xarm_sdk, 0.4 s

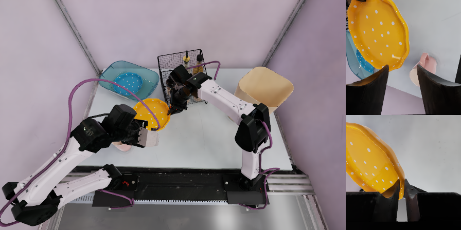R 294 46 178, 15 48 -86, 1 -87 -49, 7. L 175 176 224, 41 -40 -82, -86 14 -49, 50. Camera -124 8 849, 51 3 -86, 1 -100 -3
right.set_servo_cartesian([293.8, 45.5, 177.9, -150.5, -7.9, -3.9])
right.set_gripper_position(73)
left.set_servo_cartesian([175.1, 175.9, 224.1, -148.9, -16.8, -109.1])
left.set_gripper_position(494)

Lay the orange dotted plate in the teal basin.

right.set_gripper_position(0)
left.set_servo_cartesian([176.5, 162.1, 196.6, -149.0, -17.0, -109.4])
left.set_gripper_position(498)
